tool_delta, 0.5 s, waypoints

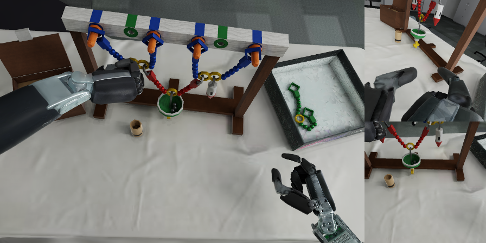R 263 610 171, -73 21 65, 60 -25 76, 33, tips 9 15 127, 9 77 144, -2 35 87, -18 32 83, -36 29 82. L -71 549 363, 39 51 77, 87 7 -48, 19, tips -7 12 126, -5 63 143, 4 33 85, 21 31 80, 37 31 78. Camera 757, 6 91 41, 100 -7 0

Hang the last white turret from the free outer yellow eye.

R500500500500500500507t500500500i500500500l500500500 L501500497500499500481t500499500i500500500m500500500l500500500
